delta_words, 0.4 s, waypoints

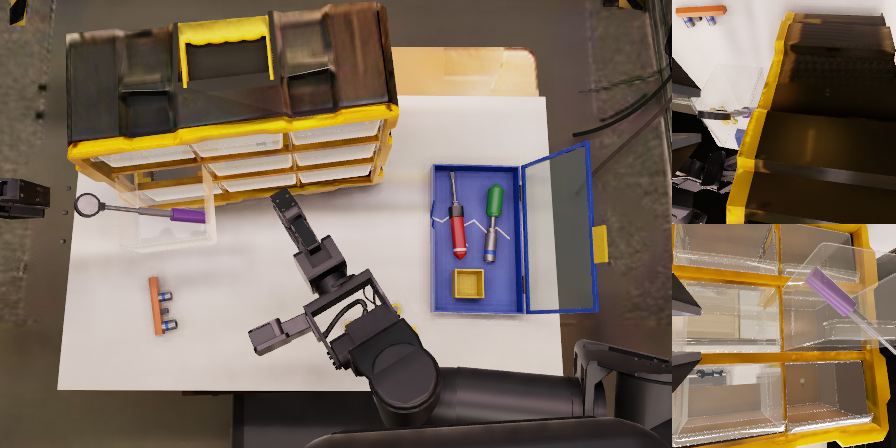R -70 781 172, -51 14 85, -2 -99 14, 27. L -374 711 161, 83 56 2, 55 -82 17, 27. Camera 975, 0 98 18, 100 0 0

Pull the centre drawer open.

R left 16 up 2 away 1 tipaway 2 ccw 1 tipright 3 open 1 L right 0 open 1
